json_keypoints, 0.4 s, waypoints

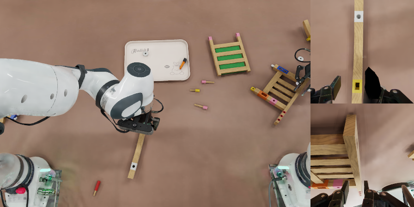R 325 -592 67, -59 42 -69, -66 -75 11, 28. L 167 82 70, -27 5 -96, 23 97 -1, 53. Camera -82 7 1034, 35 2 -94, -1 -100 -2
{"right": {"points": [395.4, -641.8, 150.7, 340.7, -573.7, 64.9, 309.1, -609.6, 70.1]}, "left": {"points": [199.0, 76.5, 185.1, 175.1, 117.7, 69.1, 158.6, 46.8, 70.1]}}

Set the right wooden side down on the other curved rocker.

{"right": {"points": [381.7, -631.9, 130.9, 328.2, -564.1, 44.2, 296.3, -600.1, 49.1]}, "left": {"points": [199.0, 76.4, 185.1, 175.1, 118.0, 69.1, 158.6, 46.5, 70.1]}}
